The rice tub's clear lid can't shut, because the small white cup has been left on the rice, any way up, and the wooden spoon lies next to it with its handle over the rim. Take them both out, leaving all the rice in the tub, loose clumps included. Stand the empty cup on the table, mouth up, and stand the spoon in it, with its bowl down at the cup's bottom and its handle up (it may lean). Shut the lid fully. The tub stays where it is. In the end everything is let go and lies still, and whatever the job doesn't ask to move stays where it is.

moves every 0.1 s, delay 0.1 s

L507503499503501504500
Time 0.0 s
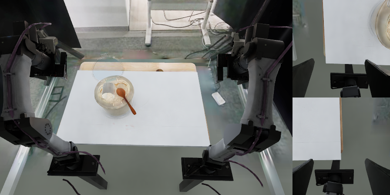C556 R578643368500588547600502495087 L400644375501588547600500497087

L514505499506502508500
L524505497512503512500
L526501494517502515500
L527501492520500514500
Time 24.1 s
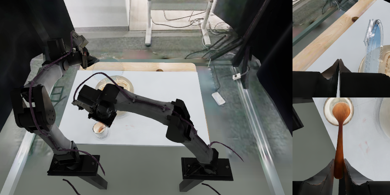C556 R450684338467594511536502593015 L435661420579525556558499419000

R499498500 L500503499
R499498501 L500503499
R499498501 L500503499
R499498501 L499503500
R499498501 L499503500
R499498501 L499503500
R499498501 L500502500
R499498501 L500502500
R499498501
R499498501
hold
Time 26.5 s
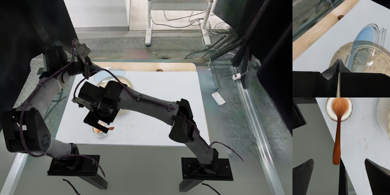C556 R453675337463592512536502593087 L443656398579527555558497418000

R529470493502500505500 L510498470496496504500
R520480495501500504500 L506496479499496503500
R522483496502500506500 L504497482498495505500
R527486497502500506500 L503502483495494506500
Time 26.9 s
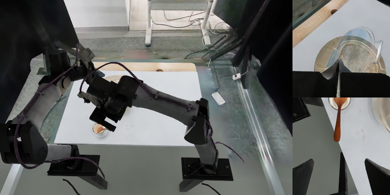C556 R460664335456588515536502593087 L446657390577533554559495419000

R536483496503501506500 L504504482494494507500
R527484498502500506500 L501498488498494506500
R527484499502500507500 L501501487497494508500
R529487500502501506500 L503506484495493510500
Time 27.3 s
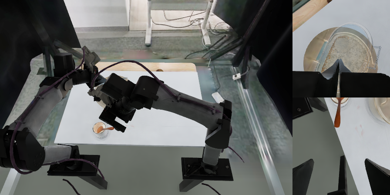C556 R470656332447583518535502594087 L449661385573543553562492422000

R527493500502501504500 L502503486497494509500
R515496501501500503500 L502504487498493511500
R506504503 L502509485496492513500
R502511504 L503514486497492512500
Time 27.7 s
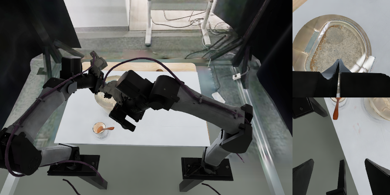C556 R476651331443579520535502594087 L453667378566557550564493423000

R501513503499500497500 L499513492499492510500
R500511503 L496513494500492507500
R500511503 L496508496500494505500
R500509503 L496505497502495502500
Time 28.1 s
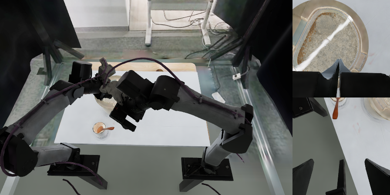C556 R476652331443580519535502594087 L454674375558565550567497426000

R500507502 L497502499503497501500
R499505501 L498503498502497500500
R499504501 L499501498502498500500
R499503501 L499500498503498500500
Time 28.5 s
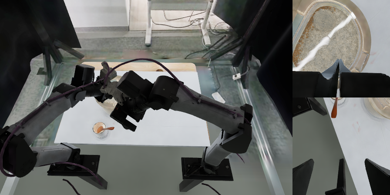C556 R477653331444581519535502594087 L454677374556565551568497427000

R499503500 L499500498503498500500
R499502500 L499502497
R499502500 L498502497
L497502497
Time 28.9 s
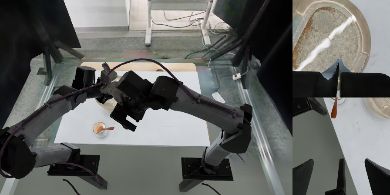C556 R476654332444581519535502594087 L455678374557563553569499427000

L497502497
L497502497
L497502497
L497502497
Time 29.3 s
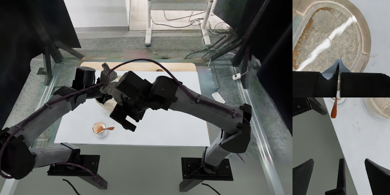C556 R476654332445581519535502594087 L455678374557563553569500428000

L498502498
L498502498
L498502499
L499501499
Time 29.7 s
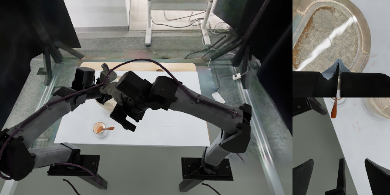C556 R476654332445581519535502594087 L455678374556563554569500428000

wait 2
L498489498499500500540
L497476497499500500540
L492459493501501499540
L489443492504501497540
L489431494509501495540
